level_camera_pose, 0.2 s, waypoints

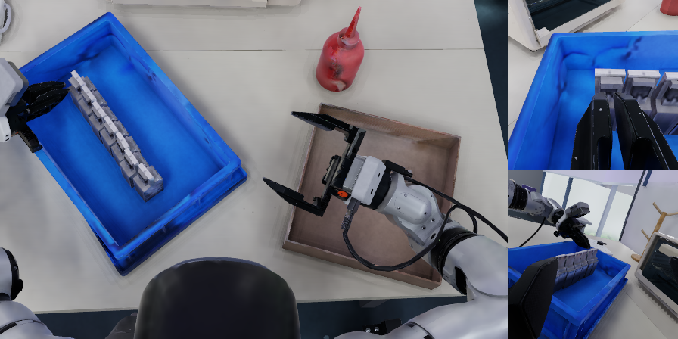R 82 694 280, -92 -20 33, 38 -33 87, 81. L -215 779 393, 70 35 62, 66 1 -75, 6. Camera 861, 6 94 34, 100 -6 0
R521674320408480533538467587081 L446695348570535562566501425006

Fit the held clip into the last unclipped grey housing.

R521674320408480533538467587082 L447695348571535562565502424005
